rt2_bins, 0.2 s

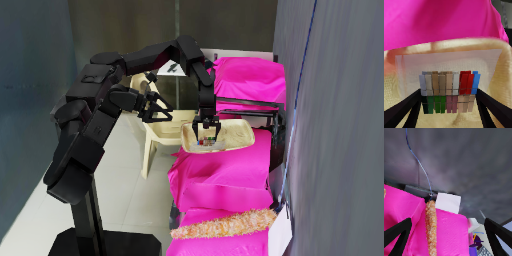R 346 -300 400, 94 1 -33, 11 -95 29, 99. L 441 58 54, 3 -29 -96, -100 -4 -2, 72. Camera 546 -1488 1166, -9 82 -56, 99 11 0

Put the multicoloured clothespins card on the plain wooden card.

0 128 128 128 128 128 128 2 128 128 128 128 128 128 99
